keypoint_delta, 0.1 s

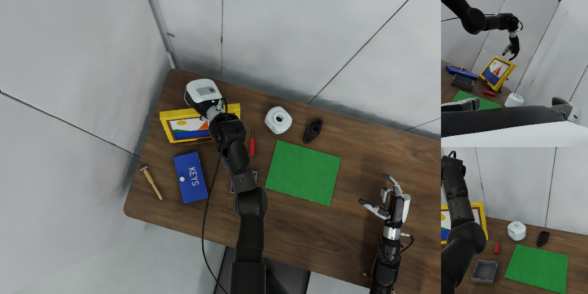R 500 1080 24, -87 -24 44, 50 -45 74, 96, tips -58 90 171, -53 212 165, -38 120 98, -57 127 97, -78 130 93. L -57 985 274, -3 99 -14, -11 14 98, 52, tips 65 114 173, 60 188 165, 42 123 105, 60 125 99, 80 126 100. Camera 1218, 0 99 15, 100 0 0

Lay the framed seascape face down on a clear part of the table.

L498501499500500497499502506t500500500i500501500
